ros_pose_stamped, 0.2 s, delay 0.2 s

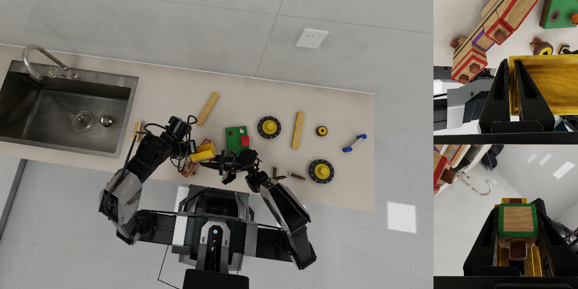R 310 82 181, -6 99 -11, -69 3 72, 31. L 339 141 192, 10 -31 -94, 30 -90 33, 4. Camera 239 20 950, 18 3 -98, 13 -99 -1
right_pose: {position: {x: 0.3097, y: 0.0817, z: 0.1808}, orientation: {x: -0.296, y: 0.683, z: 0.629, w: 0.226}}
right_gripper: {position: 0.0311}
left_pose: {position: {x: 0.3387, y: 0.1409, z: 0.1924}, orientation: {x: 0.973, y: 0.159, z: 0.027, w: 0.164}}
left_gripper: {position: 0.0040}

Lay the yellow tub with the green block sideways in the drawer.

right_pose: {position: {x: 0.3097, y: 0.0817, z: 0.1817}, orientation: {x: -0.298, y: 0.681, z: 0.629, w: 0.229}}
right_gripper: {position: 0.0000}
left_pose: {position: {x: 0.3393, y: 0.1406, z: 0.1920}, orientation: {x: 0.973, y: 0.159, z: 0.028, w: 0.166}}
left_gripper: {position: 0.0197}
